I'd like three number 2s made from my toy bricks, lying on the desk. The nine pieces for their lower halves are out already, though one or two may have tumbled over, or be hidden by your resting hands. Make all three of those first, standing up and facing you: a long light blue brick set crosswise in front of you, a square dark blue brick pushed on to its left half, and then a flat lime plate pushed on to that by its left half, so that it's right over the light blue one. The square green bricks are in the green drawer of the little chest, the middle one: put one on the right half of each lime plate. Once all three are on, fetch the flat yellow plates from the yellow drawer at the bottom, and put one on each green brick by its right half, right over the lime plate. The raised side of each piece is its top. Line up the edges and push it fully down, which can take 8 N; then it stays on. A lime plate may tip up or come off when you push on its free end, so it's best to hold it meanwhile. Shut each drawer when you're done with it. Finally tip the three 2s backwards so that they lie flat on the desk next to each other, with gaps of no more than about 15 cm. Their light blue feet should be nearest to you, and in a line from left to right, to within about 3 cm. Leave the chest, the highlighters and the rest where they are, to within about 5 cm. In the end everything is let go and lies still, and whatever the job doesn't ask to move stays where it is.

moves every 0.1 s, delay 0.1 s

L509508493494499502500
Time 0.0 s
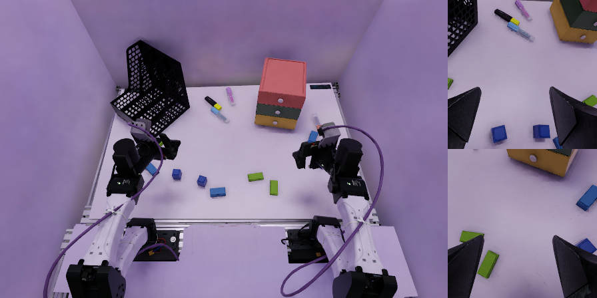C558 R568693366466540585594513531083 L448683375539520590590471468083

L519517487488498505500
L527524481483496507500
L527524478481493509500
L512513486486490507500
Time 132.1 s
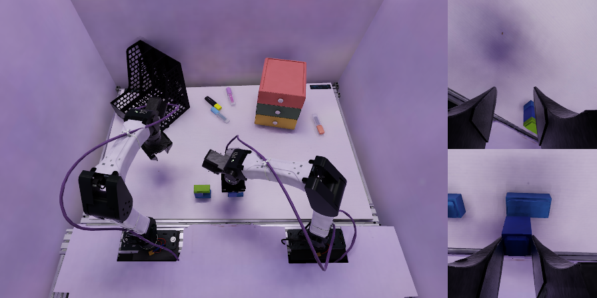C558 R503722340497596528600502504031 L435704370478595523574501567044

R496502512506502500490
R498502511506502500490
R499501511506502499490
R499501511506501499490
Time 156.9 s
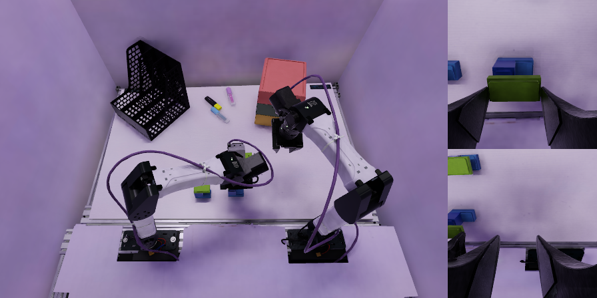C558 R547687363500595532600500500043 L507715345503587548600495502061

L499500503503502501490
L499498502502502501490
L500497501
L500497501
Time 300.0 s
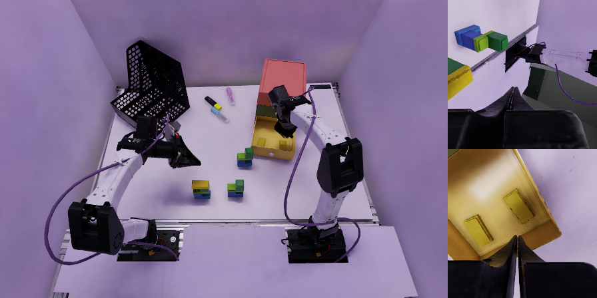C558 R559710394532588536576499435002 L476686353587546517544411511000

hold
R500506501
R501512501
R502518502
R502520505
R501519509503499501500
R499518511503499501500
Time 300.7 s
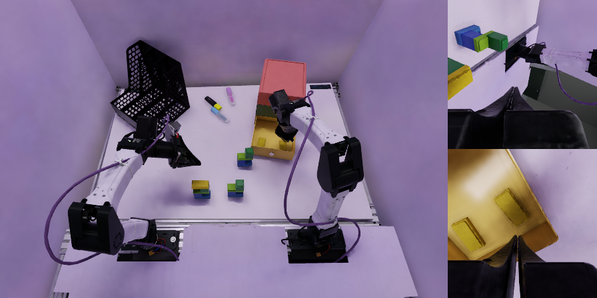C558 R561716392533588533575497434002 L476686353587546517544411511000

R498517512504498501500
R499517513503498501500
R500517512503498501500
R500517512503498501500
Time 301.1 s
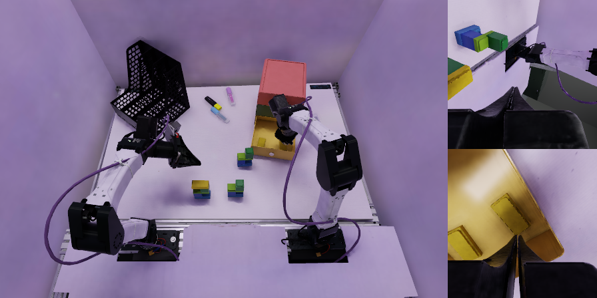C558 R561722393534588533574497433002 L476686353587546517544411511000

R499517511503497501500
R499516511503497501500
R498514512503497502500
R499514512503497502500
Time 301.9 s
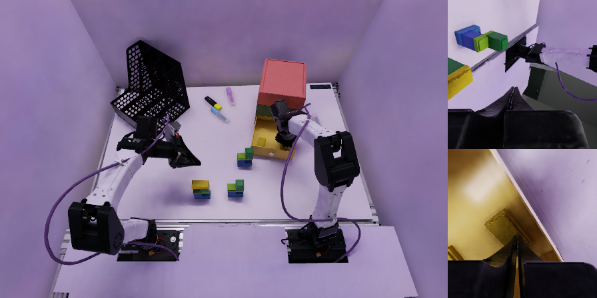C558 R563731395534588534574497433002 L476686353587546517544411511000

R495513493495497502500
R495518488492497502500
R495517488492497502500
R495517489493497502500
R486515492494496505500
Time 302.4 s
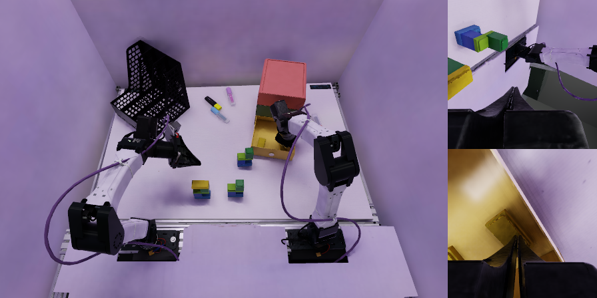C558 R563731395534588534574497433002 L476686353587546517544411511000

R478513496496495508500
R475512497496495508500
R474512498497496508500
R473510499497496507500
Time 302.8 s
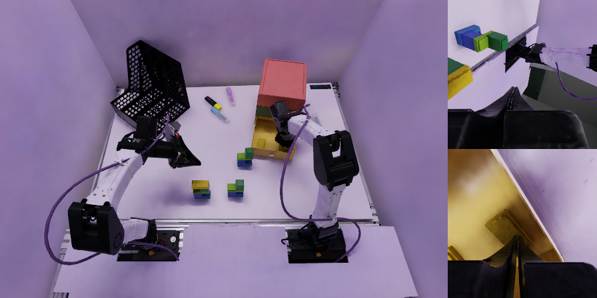C558 R563732395534588533574497433002 L476686353587546517544411511000

R470510500497496507500
R467510501497496508500
R467510501498497508500
R468510501498498508500
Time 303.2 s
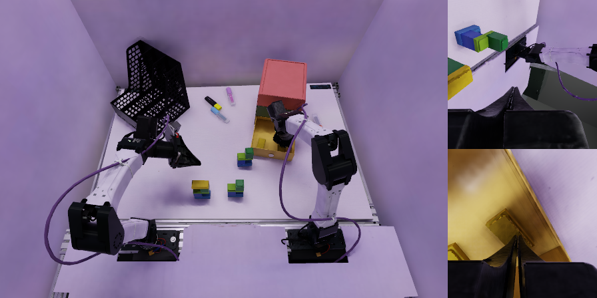C558 R561732395533588533575496434002 L476686353587546517544411511000

R469510501498498508500
R472510500498498508500
R475510500498498508500
R485503503500499505500
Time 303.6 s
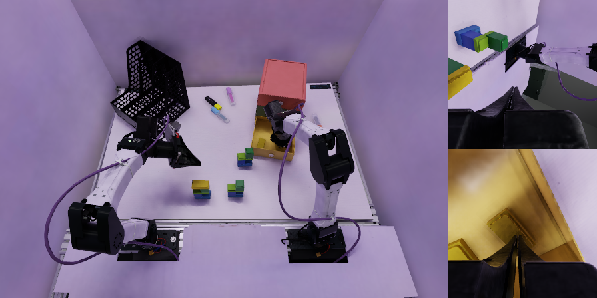C558 R558732396533588534575497434002 L476686353587546517544411511000

R493495507503500502500
R494490507503500501500
R494485508503500501500
R493485507503499501500
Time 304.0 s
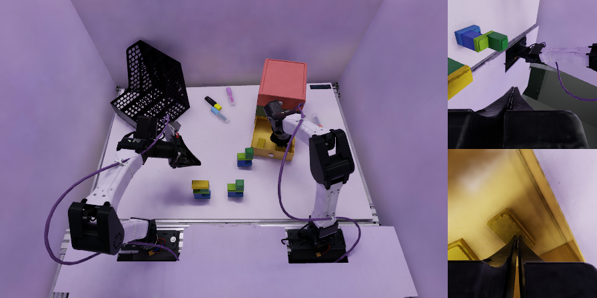C558 R558732396533588534575497434002 L476686353587546517544411511000

R493488507503499501500
R493491506503499502500
R493491506503499502500
R493491506503499502500
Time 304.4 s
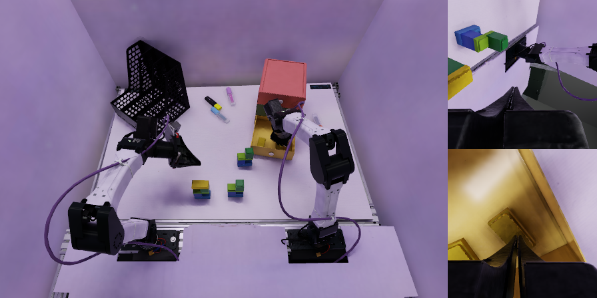C558 R558730396533588534575497434002 L476686353587546517544411511000

R492491505503499502500
R493491506503499502500
R494492506503500502500
R495493505
R496495502
R498497500
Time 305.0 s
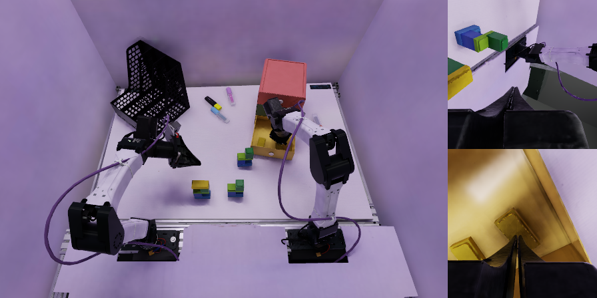C558 R557729398533588535575498434002 L476686353587546517544411511000

R499498500
R499498500
R499498500
R499498500
R499498500
R500498500
R500498500
R500498500
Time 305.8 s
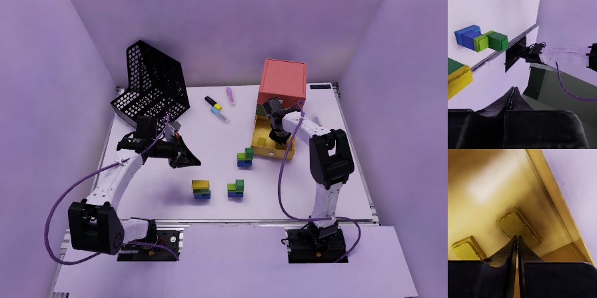C558 R557729398532588535575499434002 L476686353587546517544411511000

hold
hold
hold
hold
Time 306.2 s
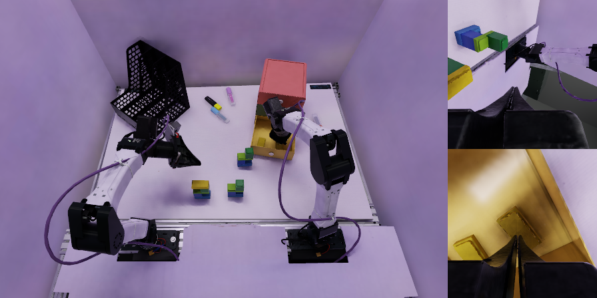C558 R557728398532588536575500434002 L476686353587546517544411511000

hold
L508506508500502500500
L515513515500503500500
R499494499 L524521524500504500500
R498487497 L529526531500504500500
R497482497 L528524533501503500500
R497475497 L528522536503502500500
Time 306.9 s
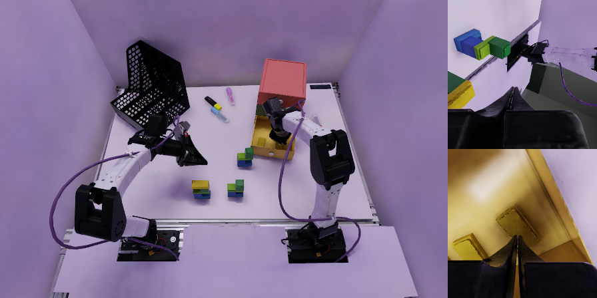C558 R557727397532588535575499434002 L482693356588546509545411511000

R497472497 L529521538504501501500
R498473495 L529522539504501501500
R498472493 L530525538503501501500
R497471492 L530527538503501501500
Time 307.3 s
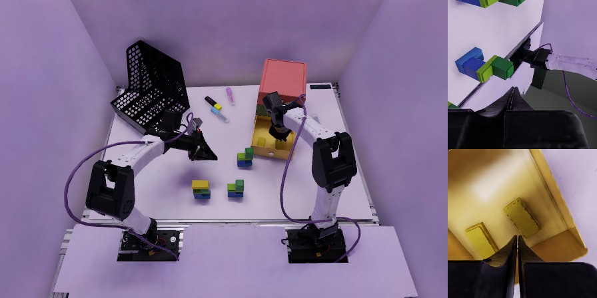C558 R555719397531588537576501435002 L491699365589545505545411507000

R498473492 L527524534502501501500
R499474492498497498500 L529525533502501501500
R500477492498494498500 L530525531502501501500
R501484493498494498500 L523520524
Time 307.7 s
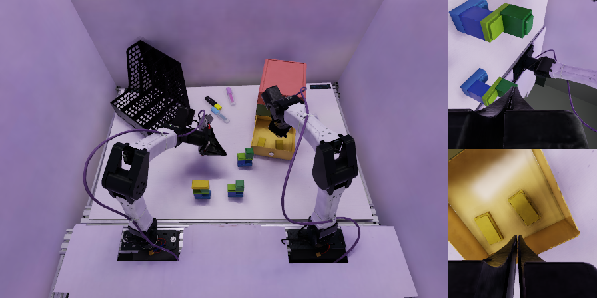C558 R553711396530588538576502435002 L499706373589545501545411505000

R502488493498488498500 L522522517502499502500
R502492493497482499500 L521521513501499502500
R502496495497483499500 L518517512
R503503494497480499500 L518518511
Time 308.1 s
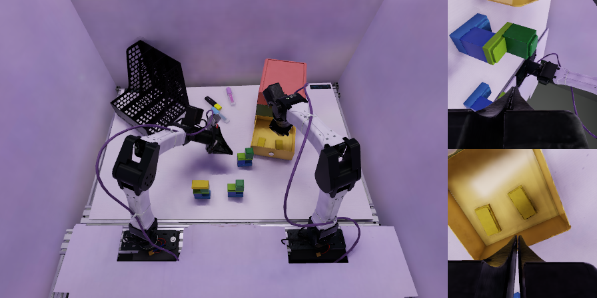C558 R553706394527588540582502442002 L505711376589545499545411503000

R504511494497477498500 L516518509501497502500
R505514495497481498500 L512514509501496502500
R506513498498480499500 L509511508501496502500
R505511501499478500500 L505509508500496502500
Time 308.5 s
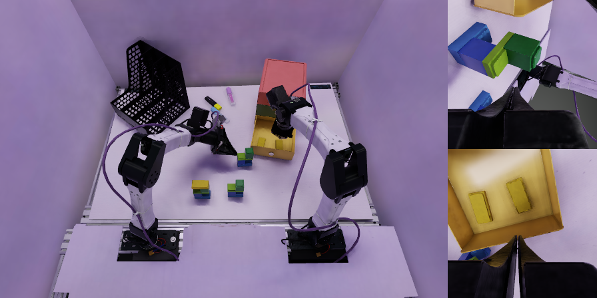C558 R553707391520589542590500457002 L509714377589545498545411502000

R505513500499475500500 L503509508500496502500
R505514500499474500500 L502509507500497502500
R503512503499478500500 L502509507500497502500
R502512505500482500540 L502509505500497502500
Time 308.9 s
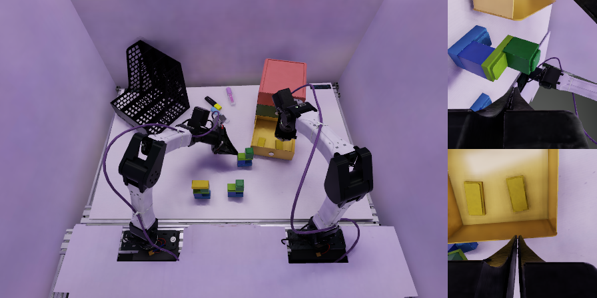C558 R555709389511589544597500476002 L510714378589545499545411502000

R501513506500486500540 L502506504
R501516505500488500535 L501503502
R502513505500491500507
R502510505500494500500
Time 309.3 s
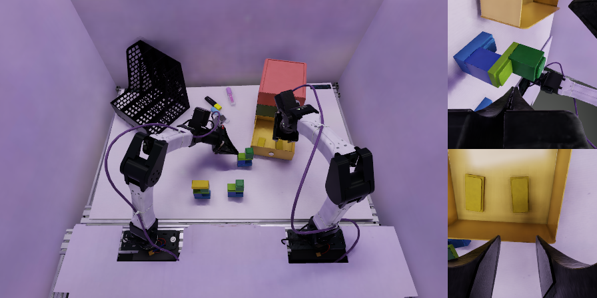C558 R555711390505590544599500488043 L510716379589546502546411503000

R503507505500496500500
R503507504 L500501498
R503507503 L500501498
R503507503 L500501498
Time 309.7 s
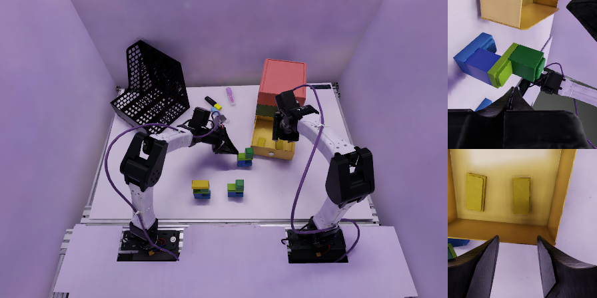C558 R555711390504590544600501491045 L510716379589546502546411503000

R503507503 L499501498
R502507501
R501506501
R500505500
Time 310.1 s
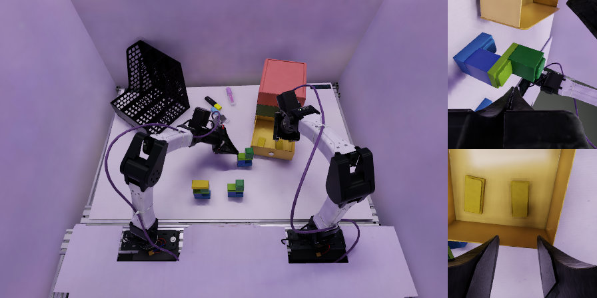C558 R555712391503589545600501492045 L510716379589546502546411503000

R500504500
R500504499
R500504499
R500504499
R500503499
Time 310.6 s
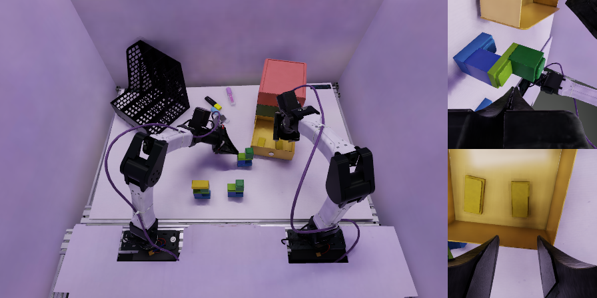C558 R555712391503589545600501492045 L510716379589546502546411503000

R500502500
hold
hold
hold
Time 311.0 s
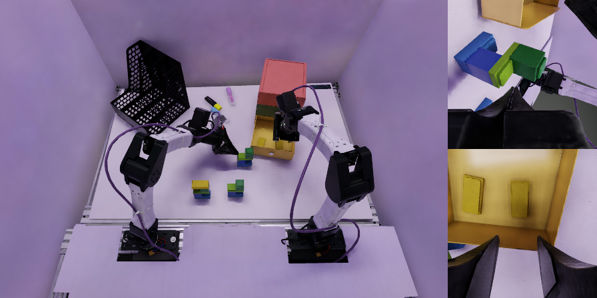C558 R555713391503590544600500492045 L510716379589546502546411503000

hold
R500505501501501500495 L501501499
R501511503501501500495 L503503499
R502517504 L504505499
R502519506 L505506500
R502518508 L505505500
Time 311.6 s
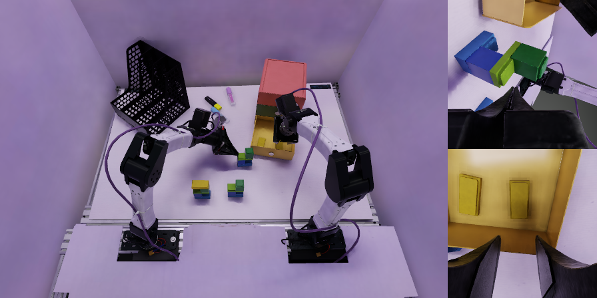C558 R556717391503590544600500492041 L510717378588547501546412503000

R502517509 L504504501
R501517510 L503502502
R501517509 L503501502
R501518509 L503501502
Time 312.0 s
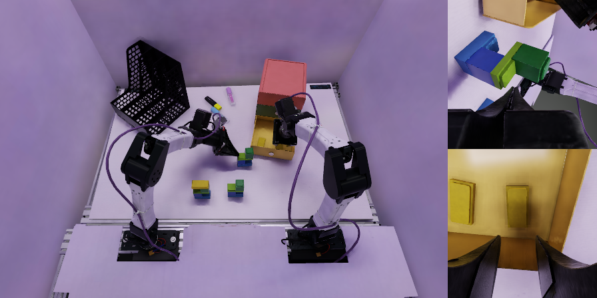C558 R556723392504590543600500491041 L511717378589546501546411503000

R501517508 L503501502
R500511507 L502501502
R500509507 L501501502
R500508507 L501500502
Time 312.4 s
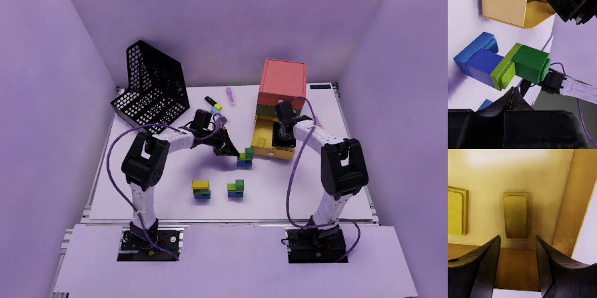C558 R556728393504590543600500491041 L511718378589546501546411503000

R500509506
R501507504
R501507503
R500506504
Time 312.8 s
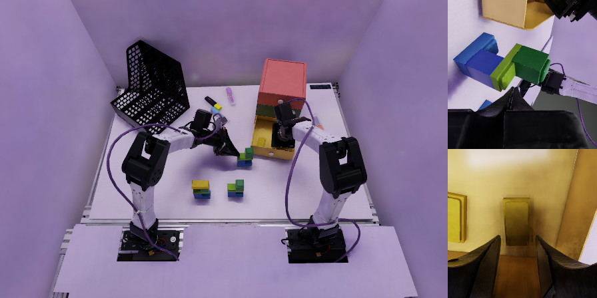C558 R556731394504590544600500491041 L511718378589546501546411503000

R500508504
R500508503
R501505502
R501502502
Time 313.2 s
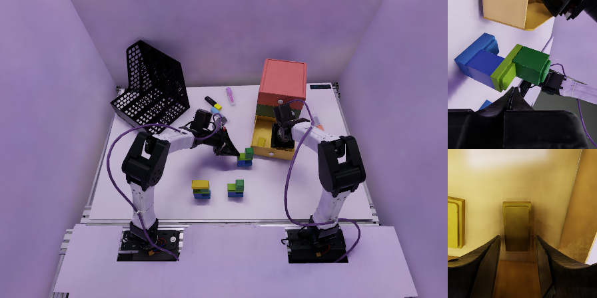C558 R556733395504590544600500491041 L511718378589546501546411503000

R501500502
hold
hold
hold
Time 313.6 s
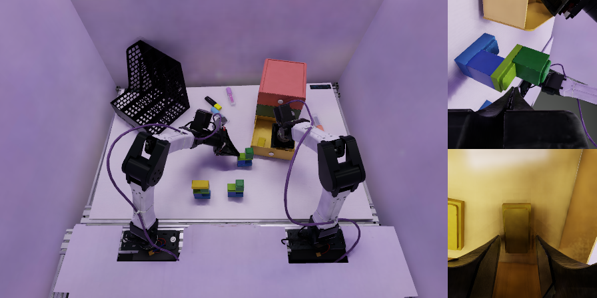C558 R556733395504589545600500491041 L511718378589546501546411503000

hold
hold
hold
R499499500500500500476
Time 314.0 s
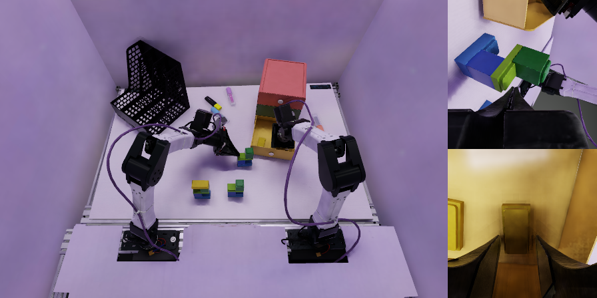C558 R556733395503589545600500491041 L511718378589546501546411503000

R500499500500500500476
R500499500500500500482
R500500500499500500488
R500499500500500500488
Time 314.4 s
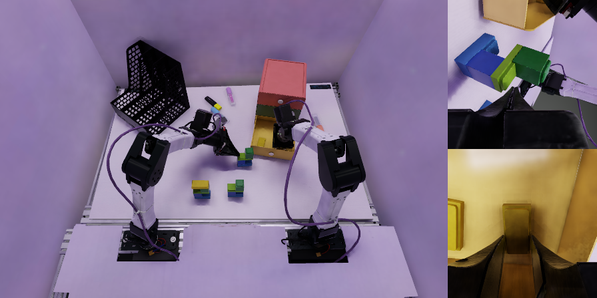C558 R556733395503589545600500492030 L511718378589546501546411503000

R500499500500500500488
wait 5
R500495499
R500490498
R500484497
R499478496
R499472495
R498466496
R497460499503500501490
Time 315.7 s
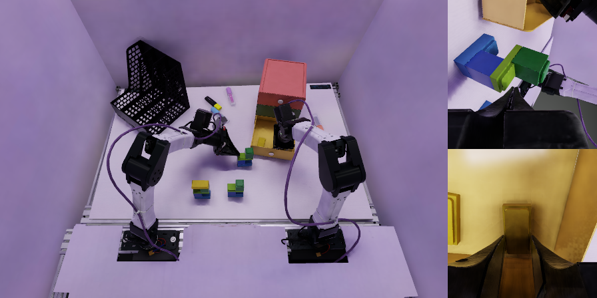C558 R557732393504591542600499492030 L511718379589546502546411503000

R497458499504500501490
R496458498504500501490
R496460496503500501490
R496460496503500501490
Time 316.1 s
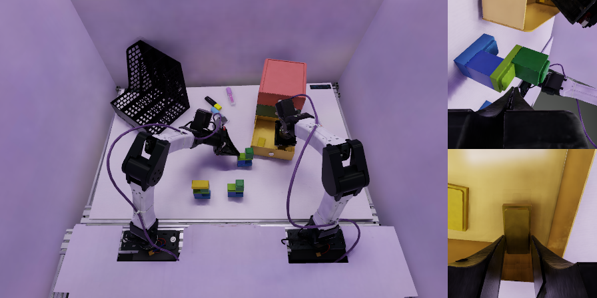C558 R557725392504591542600499492030 L511718379589546502546411503000

R496459496503501501490
R494458495503496501490
R491457494503491501490
R485462494504484501490
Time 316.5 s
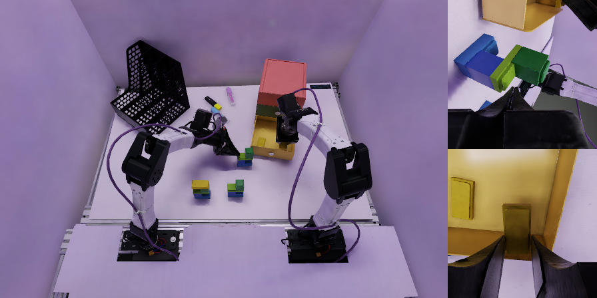C558 R557717391504591542600499492030 L511718379589546502546411503000

R480468493504478501490
R475474493503473501490
R473477494503471501490
R472478497504470501490
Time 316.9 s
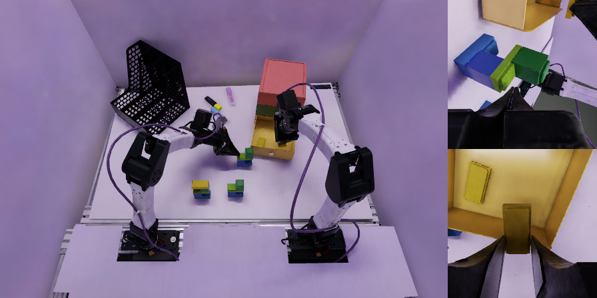C558 R554712389496591542599500510030 L511718379589546502546411503000

R471478497504470502490
R471479497504470502490
R470479497504469502490
R470481497504469502490
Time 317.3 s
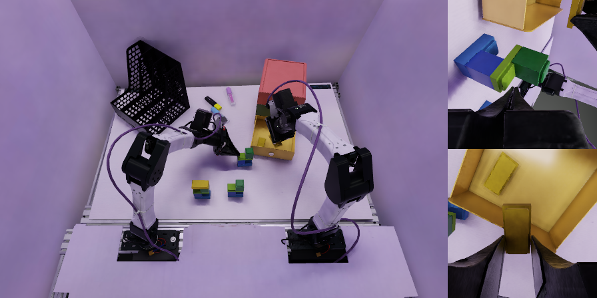C558 R547709388485591539593500536030 L511718379589546502546411503000

R470483497504469502490
R470485496503469502490
R470487496502469501490
R469490496501469501490
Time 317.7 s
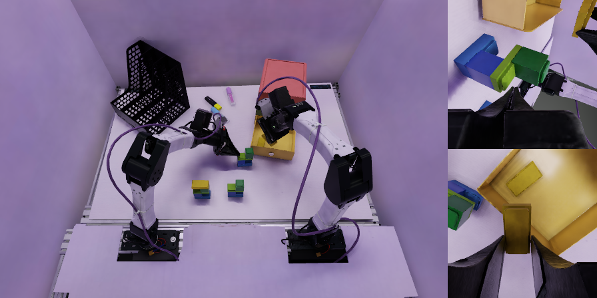C558 R541706388474590536580499560030 L511718379589546502546411503000

R469492495501469501490
R470492493500469501490
R470491492500469501490
R470490493500468502490
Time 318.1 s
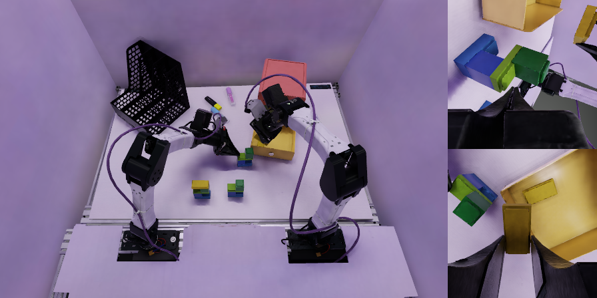C558 R534704387466590528561499579030 L511718379589546502546411503000

R470491492500468502490
R471493490500468502490
R471494489499469501490
R470495489499469502490
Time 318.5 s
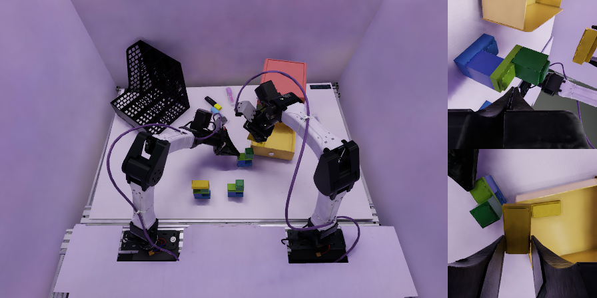C558 R527703387459590518537498593030 L511718379589546502546411503000

R471495489499469502490
R478497489499476502490
R483501489498479502490
R487504490498481502490
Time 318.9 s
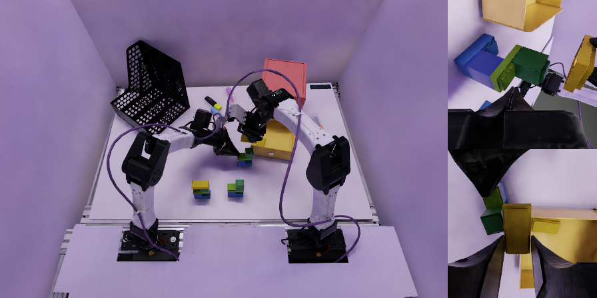C558 R521703386456590508513498599030 L511718378589546502546411503000

R487505492499482502490
R488504492499486502490
R489503493499490502490
R490503493499493503490
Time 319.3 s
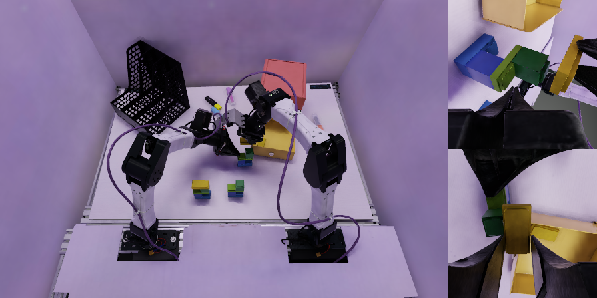C558 R520705386457590502500498600030 L511718378589546502546411503000

R491506493498495503490
R491508493498497503490
R491508493497497502490
R492506494498498502490
